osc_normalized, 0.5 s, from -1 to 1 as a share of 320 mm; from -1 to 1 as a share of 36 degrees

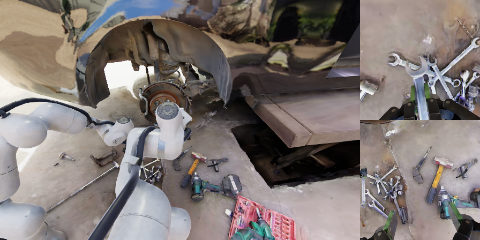R 347 -328 392, 49 -2 -87, 2 -100 4, 88. L 511 -33 69, 7 1 -100, 2 -100 0, 16. Camera -244 -368 980, 79 2 -61, 2 -100 0

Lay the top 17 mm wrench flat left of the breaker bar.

[0.000, 0.000, 0.000, 0.000, 0.000, 0.000, -1.00, -0.226, 0.392, 0.038, -0.002, -0.007, -0.096, 1.00]
